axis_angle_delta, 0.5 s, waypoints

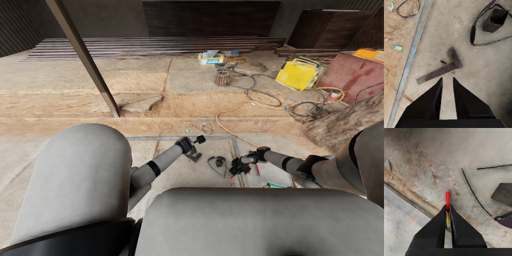R 399 -218 14, -19 22 -96, 78 63 -1, 7. L 502 67 118, 34 -20 -92, -86 -46 -22, 22. Base. Camera 63 58 776, 70 1 -72, 1 -100 0

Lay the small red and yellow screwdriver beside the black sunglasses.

right position: -0.3 1.0 1.7; rotation: 0.97 0.05 0.26 0.7; gripper: 0.0
left position: 0.0 0.0 0.0; rotation: -0.65 -0.71 -0.29 0.1; gripper: 2.2
base: 0.0 0.0 0.0
